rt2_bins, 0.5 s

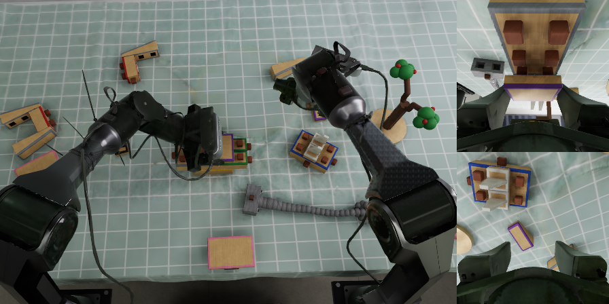R 407 -194 135, 29 -14 -95, 42 91 -1, 56. L 327 2 93, -1 -64 -77, 100 0 -1, 63. Camera 3 -12 856, 38 -1 -93, -3 -100 0

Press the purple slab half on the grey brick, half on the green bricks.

0 128 128 128 128 128 128 110 129 129 121 131 128 127 199
